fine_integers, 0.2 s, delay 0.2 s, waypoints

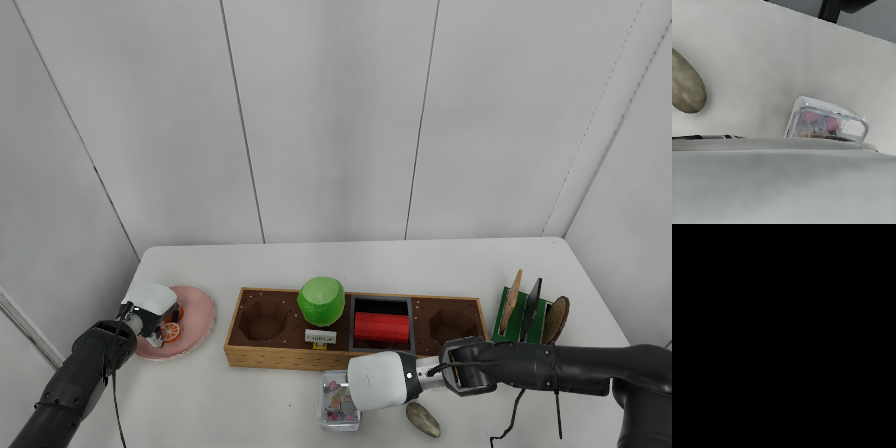R 352 -20 73, 2 6 -100, -27 96 5, 62, tips -63 111 176, -56 196 166, -41 122 106, -58 127 97, -85 124 93. L 542 415 30, 4 14 -99, 97 -25 0, 50, tips -5 117 188, -5 187 182, 5 124 115, 24 129 113, 45 130 116. Camera 13 36 834, 74 -1 -68, -2 -100 -1
35186,-1996,7260,-4165,30840,894,6240,-6265,11094,17580,-5603,19568,16602,-4070,12206,10578,-5837,12672,9704,-8520,12378,9265,54152,41500,2980,-24140,-18683,-1763,4984,-463,11742,18806,-542,18735,18150,469,12374,11468,2351,12948,11268,4459,13001,11631

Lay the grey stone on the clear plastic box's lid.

35062,-6995,7260,-5983,29591,1124,6955,-6260,11126,17579,-5600,19538,16606,-4070,12206,10577,-5837,12672,9704,-8519,12378,9264,54347,41295,2980,-24222,-18546,-1610,0,-461,11711,18812,-542,18754,18151,469,12374,11468,2351,12948,11268,4459,13001,11631
